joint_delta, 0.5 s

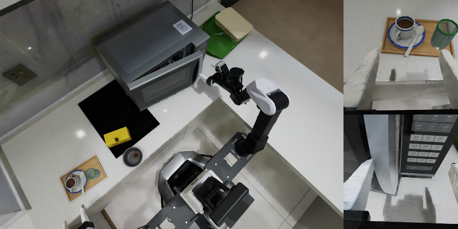R joints -19 112 -31 -65 16 -5, 435 -425 176, 97 -4 -24, -4 -100 0, 90. L joints 42 104 -21 -49 -43 20, 304 474 153, 92 -7 -37, -8 -100 1, 69. Camera 164 69 926, 26 -23 -94, -66 -75 0

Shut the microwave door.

R499570420501502507501 L500500500500500500501
